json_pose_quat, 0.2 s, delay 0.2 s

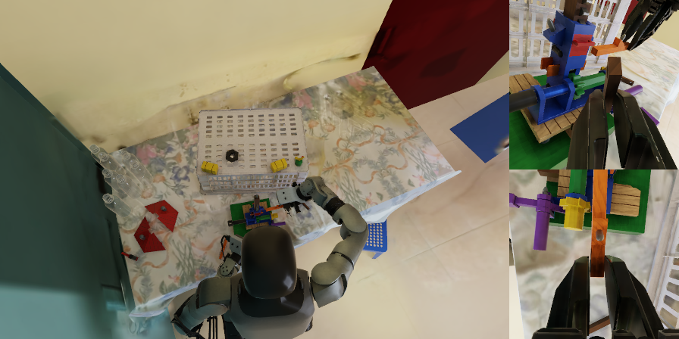R 302 -91 118, -7 47 -88, 98 19 2, 9. L 212 23 113, 79 -60 -9, -56 -78 29, 7. Camera -43 47 1163, 43 -3 -90, -6 -100 0
{"right": {"position": [0.302, -0.091, 0.118], "rotation": [0.184, -0.617, -0.747, -0.165], "gripper": 0.009}, "left": {"position": [0.212, 0.023, 0.113], "rotation": [0.307, 0.727, -0.129, 0.600], "gripper": 0.007}}

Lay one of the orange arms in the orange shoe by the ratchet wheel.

{"right": {"position": [0.306, -0.089, 0.124], "rotation": [0.180, -0.614, -0.748, -0.175], "gripper": 0.000}, "left": {"position": [0.214, 0.020, 0.116], "rotation": [0.307, 0.724, -0.122, 0.605], "gripper": 0.000}}
